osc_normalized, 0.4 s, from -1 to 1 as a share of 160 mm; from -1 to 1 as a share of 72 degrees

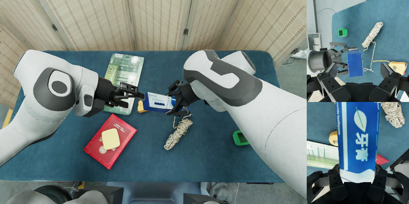R 415 -32 192, -15 62 -77, -97 -23 1, 54. L 380 87 290, 4 -73 -68, -8 68 -73, 85. Camera 149 -3 870, 38 4 -93, 8 -100 -1

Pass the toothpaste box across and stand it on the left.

[-0.018, 0.037, 0.013, 0.006, 0.001, -0.025, 0.66, 0.006, -0.119, -0.116, 0.004, 0.001, 0.004, -1.00]
